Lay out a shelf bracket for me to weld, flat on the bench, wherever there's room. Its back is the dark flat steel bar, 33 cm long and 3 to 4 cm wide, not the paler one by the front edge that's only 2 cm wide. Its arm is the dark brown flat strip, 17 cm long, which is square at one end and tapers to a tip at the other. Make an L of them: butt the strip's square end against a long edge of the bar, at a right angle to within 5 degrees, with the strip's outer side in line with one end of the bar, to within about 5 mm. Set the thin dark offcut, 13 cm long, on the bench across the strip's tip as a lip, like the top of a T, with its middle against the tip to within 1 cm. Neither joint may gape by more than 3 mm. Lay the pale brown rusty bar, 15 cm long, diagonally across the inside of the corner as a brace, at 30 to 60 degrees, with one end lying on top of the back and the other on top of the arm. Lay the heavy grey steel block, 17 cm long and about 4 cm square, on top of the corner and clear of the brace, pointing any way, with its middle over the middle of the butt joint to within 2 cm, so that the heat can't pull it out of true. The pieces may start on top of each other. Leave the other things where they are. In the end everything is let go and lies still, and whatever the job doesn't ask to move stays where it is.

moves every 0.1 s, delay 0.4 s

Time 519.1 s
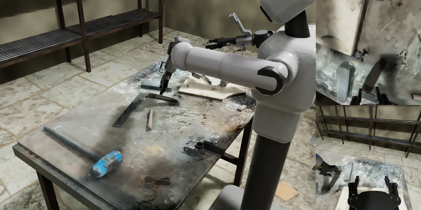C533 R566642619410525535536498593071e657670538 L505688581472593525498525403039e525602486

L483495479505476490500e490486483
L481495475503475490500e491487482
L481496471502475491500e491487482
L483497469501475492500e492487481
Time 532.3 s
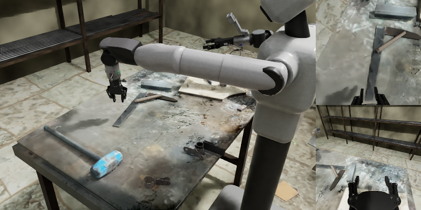C533 R559641616407525527527497596071e657669543 L456677538505597525598500483029e514597469

R494531508505481483500e506455558
R510530524504487483500e509454548
R521525532503493485500e510457537
R523517533502497488500e510465526
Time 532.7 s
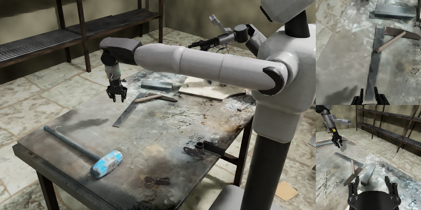C533 R541647605407535489485491598071e657659566 L456677538505597525598500483029e514597469

R517510523502499492500e506478515
R508503511501500497500e503490506
R502499502
hold
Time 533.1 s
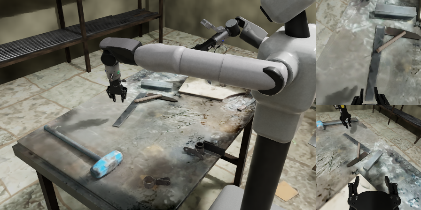C533 R545658612420555475466493594071e661644583 L456677538505597525598500483029e514597469

hold
hold
R499500500e499499501
R496502497502498500500e497498502
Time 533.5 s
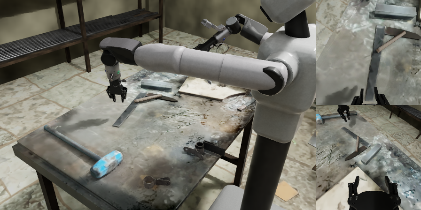C533 R548659617423559475465494593071e662639587 L456677538505597525598500483029e514597469

R491504493504495500500e494497503
R487506489506492500500e490496505
R484506486507490500500e488495506
R482508482508488500500e485493507
R481510480510486499500e484491508
R481512478512484499500e482489509
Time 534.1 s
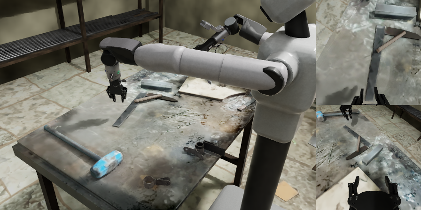C533 R546661615424560473460490591071e661638588 L456677538505597525598500483029e514597469

R482512478513482499500e481487509
R485514479514481499500e480484509
R488515481515480498500e481482509
R492516486516480497500e480480509
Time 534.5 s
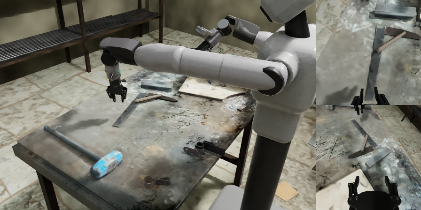C533 R539665607430564468444479580071e655635591 L456677538505597525598500483029e514597469

R496516490517479497500e481477509
R502517495517479496500e482475508
R507517502517479495500e483474507
R511516509518480494500e484473506
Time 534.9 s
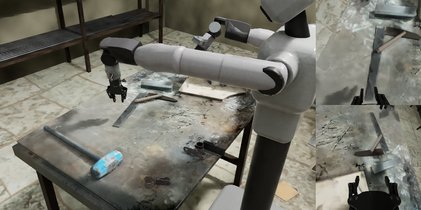C533 R534672599441573464424467556071e648628594 L456677538505597525598500483029e514597469

R515514516518481493500e486472506
R519510522516481492500e488471504
R523507528516483491500e489471503
R526504533516485491500e493472502
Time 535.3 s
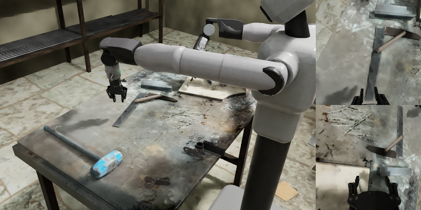C533 R536680598458584467410463521071e641619597 L456677538505597525598500483029e514597469

R528500535514486491500e495473502
R528497536512488491500e495475501
R528494536511490491500e497477500
R526492533510491492500e498479499
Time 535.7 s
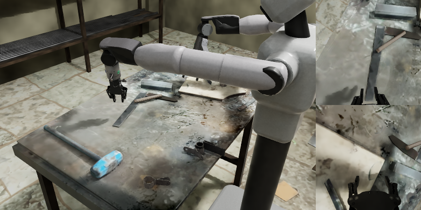C533 R546685606476595479404473489071e636608599 L456677538505597525598500483029e514597469

R523492529509493493500e499482499
R519492524507495494500e499486499
R514493518505496496500e500490499
R508495511503497498500e500493499
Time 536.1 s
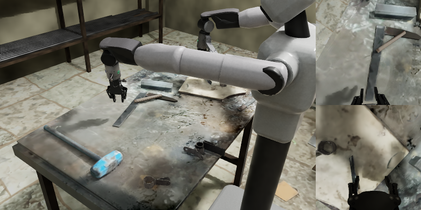C533 R558685620491599491406489469071e635598599 L456677538505597525598500483029e514597469

R503497504e499497500
hold
hold
hold
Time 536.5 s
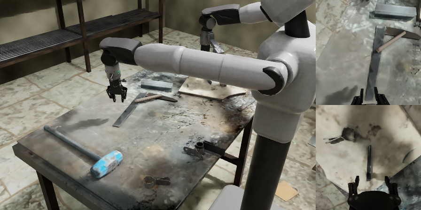C533 R565682629499600499408499462071e635593599 L456677538505597525598500483029e514597469

hold
R501510502500501499465
R501519503500503500465
R502525502500503499476
R503525501500501499494
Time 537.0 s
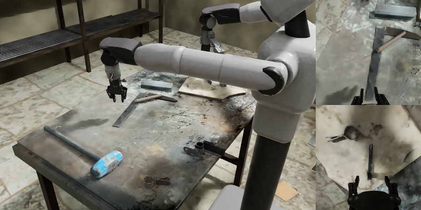C533 R566681629499600500408499461071e635593599 L456677538505597525598500483029e514597469

R501522500e491503498
R501519499e492502498
R501512500
R500508500
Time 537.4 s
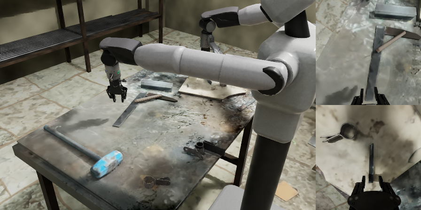C533 R566688631499600500407499464036e633595599 L456677538505597525598500483029e514597469

R501506499
R500504499
R500502499500500500465
R500502499500500500465
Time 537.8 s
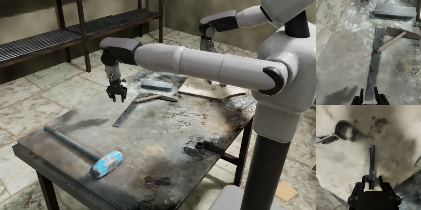C533 R566694631499600500407500464036e631596599 L456677538505597525598500483029e514597469

R500501499500500500478
R500501500500501500488
R500501500500501500488
R500501499499500500487
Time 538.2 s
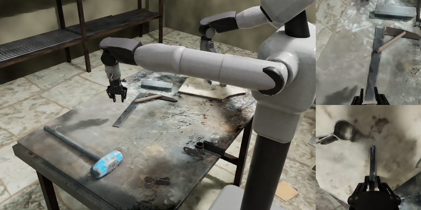C533 R566695630500600500407500464018e631597599 L456677538505597525598500483029e514597469

R500497499
R500493499
R497484495500501500490
R492477491501502500490
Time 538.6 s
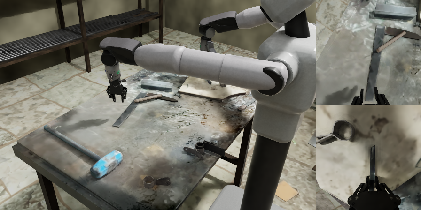C533 R566695631499600500407499464014e631597599 L456677538505597525598500483029e514597469

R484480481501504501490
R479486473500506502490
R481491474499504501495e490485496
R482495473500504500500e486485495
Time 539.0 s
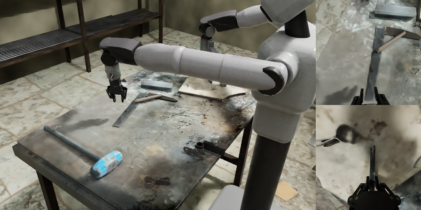C533 R566692629501600500406501465014e632595599 L456677538505597525598500483029e514597469

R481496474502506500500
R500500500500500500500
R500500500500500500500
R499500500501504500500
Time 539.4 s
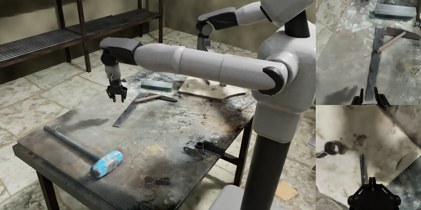C533 R560688619500600499404500473000e630591598 L456677538505597525598500483029e514597469

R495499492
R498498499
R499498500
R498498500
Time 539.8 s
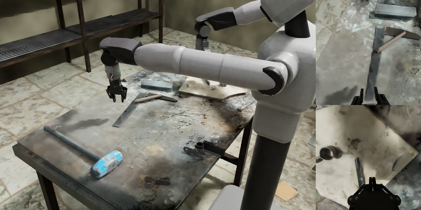C533 R558688616500600501403500477000e628590597 L456677538505597525598500483029e514597469

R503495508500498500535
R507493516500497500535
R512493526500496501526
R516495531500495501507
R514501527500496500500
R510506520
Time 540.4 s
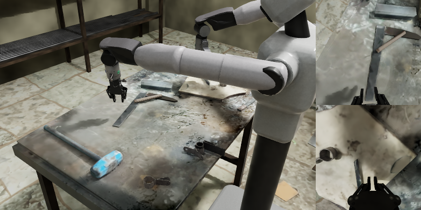C533 R558687616500600500403500475018e628590597 L456677538505597525598500483029e514597469

R506514510500499500500
R503518505
R503518501
R502516500
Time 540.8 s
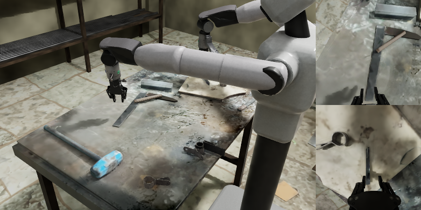C533 R563686626499600499405499469034e630590598 L456677538505597525598500483029e514597469

R501511500
R501508501
R501504501
R501503501
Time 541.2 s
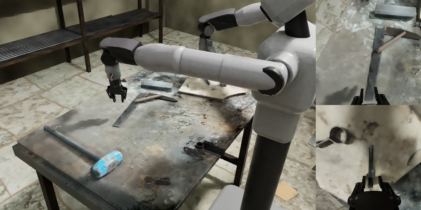C533 R564692628499600499405499468034e629593598 L456677538505597525598500483029e514597469

R501502501501500500466
R501501501501500500466
R501500500500500500479
R501500500500500500487
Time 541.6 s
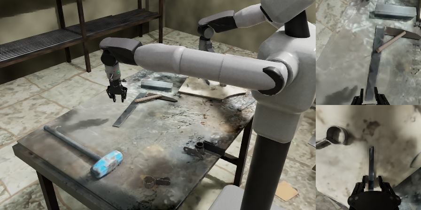C533 R564695628499600499405499468034e629594598 L456677538505597525598500483029e514597469

R500500500500500500487
R500500501500500500487
R500496500
R500491500
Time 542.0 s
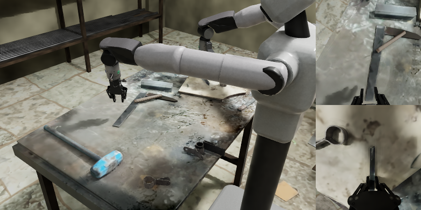C533 R564695628499600500405499468014e629594598 L456677538505597525598500483029e514597469

R496483495500502500490
R493478490500504500490
R485482480500507501490
R480488473500509501490
R482493473500507500490
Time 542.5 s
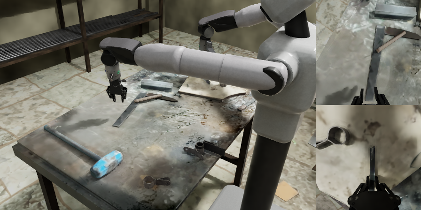C533 R564693628500600500405500469014e629593598 L456677538505597525598500483029e514597469

R481495472500508501490
R481498470500510501490
R480499467500509500490
R479499467500510500490e482492493
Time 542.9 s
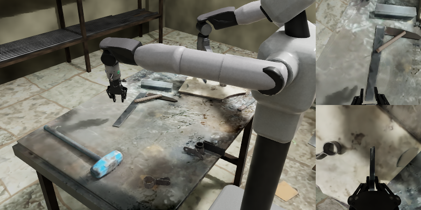C533 R560688620500600500402500480014e629590598 L456677538505597525598500483029e514597469

R479500466500510500490e481492492
R481499469501509500490
R480500468500509500490
R479500466500510500490
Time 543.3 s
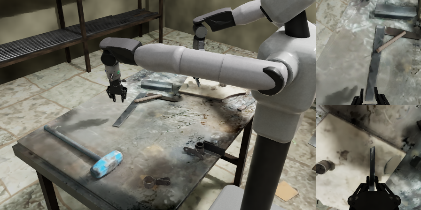C533 R552687608499600500400499496014e625589596 L456677538505597525598500483029e514597469

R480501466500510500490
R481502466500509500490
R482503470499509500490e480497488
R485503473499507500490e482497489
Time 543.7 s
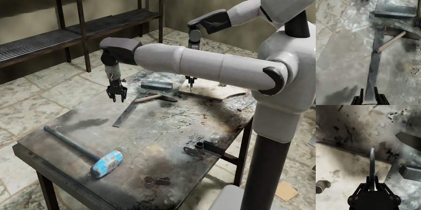C533 R544687596500600500401500512014e617587593 L456677538505597525598500483029e514597469

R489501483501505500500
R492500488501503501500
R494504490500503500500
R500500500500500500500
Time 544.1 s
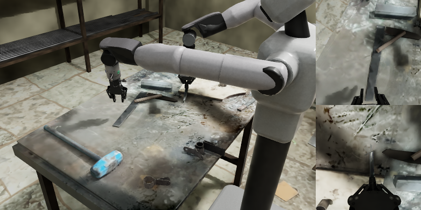C533 R537688583500600499404500526000e610588589 L456677538505597525598500483029e514597469

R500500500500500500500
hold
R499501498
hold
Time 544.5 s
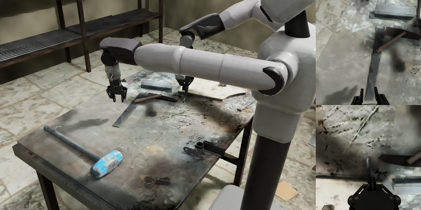C533 R534689580499600500405499531000e607588587 L456677538505597525598500483029e514597469

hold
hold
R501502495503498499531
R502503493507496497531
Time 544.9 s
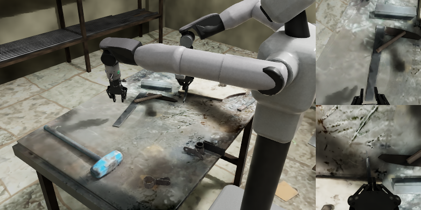C533 R534688580499600501405499532000e607587587 L456677538505597525598500483029e514597469

R502505491509494497523
R502505492509494497505
R502509492507495498500
R500511492505496499500
R501515496502498499500
R502517500
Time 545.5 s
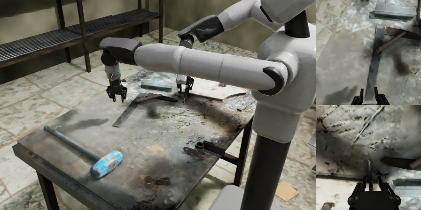C533 R535690578502599510404500527030e603587585 L456677538505597525598500483029e514597469

R502513503
R501509502
R500505501
R500503501
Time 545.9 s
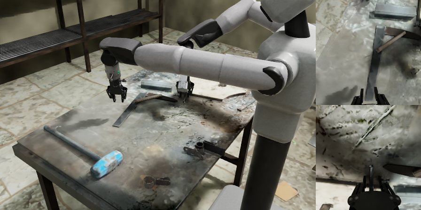C533 R535695575503599515403500523030e600588582 L456677538505597525598500483029e514597469

R500502501501500500470
R500501501501500500470
R500501501500500500482
R500501501500500500490
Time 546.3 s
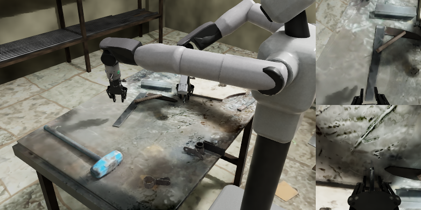C533 R536698576504599515403500523030e599590582 L456677538505597525598500483029e514597469

R501501501500500500490
R501500500500500500490
R501501497
R500501494500501500490
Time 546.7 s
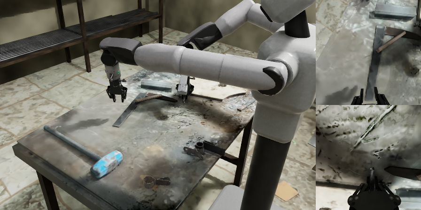C533 R535698576504599516403500523011e599590582 L456677538505597525598500483029e514597469

R495501486499503500490
R491501477498505500490
R488501475498505500490
R488500478498505500490
R491500484498504501490
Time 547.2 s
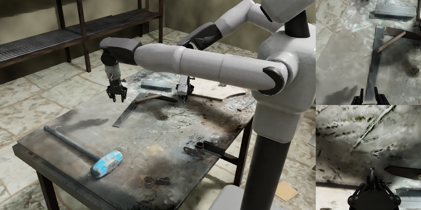C533 R535698575504599516403499525012e599591582 L456677538505597525598500483029e514597469

R494500486498503501490
R496500487498503500490
R497500487
R498499491499501500490
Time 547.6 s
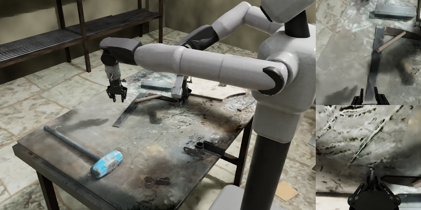C533 R531699567505599514405500532012e595593578 L456677538505597525598500483029e514597469

R496500494497501501490
R493501496495501502490
R493500498495501502490
R495501500495500503490
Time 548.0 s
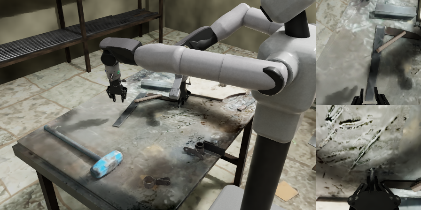C533 R530699563505599512406500535011e594594577 L456677538505597525598500483029e514597469

R495501501494500503490
R497501501495501502490
R499501501496501501490
hold
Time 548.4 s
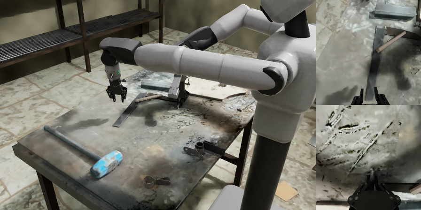C533 R528699562503600507407500536011e594595578 L456677538505597525598500483030e514597469

hold
hold
hold
R498501500500498500490
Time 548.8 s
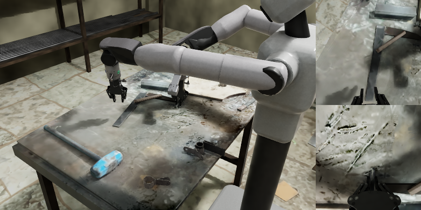C533 R527699563500600501407500536011e596596580 L456677538505597525598500483030e514597469

R496501499500497500490
R495501500
R496501500
R497501500
R497501500
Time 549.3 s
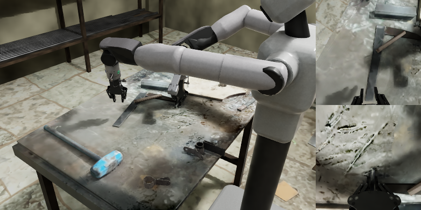C533 R526699563500600500406500535011e596597580 L456677538505597525598500483030e514597469

R498501500
hold
R499501500500499500514
R499501500500499500513
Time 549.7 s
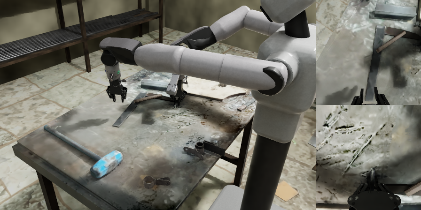C533 R525699563500600500406500534011e595597579 L456677538505597525598500483030e514597469

R500500500500500500510
hold
hold
hold
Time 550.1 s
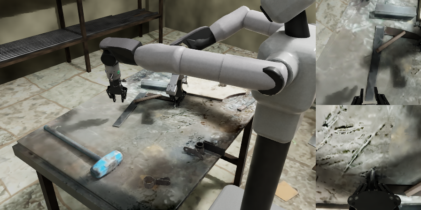C533 R524700563500600500406500533017e594597578 L456677538505597525598500483030e514597469

hold
R500491500
R500482500
R497477504497504501500
R495476507495508502500
R495483513493513504532
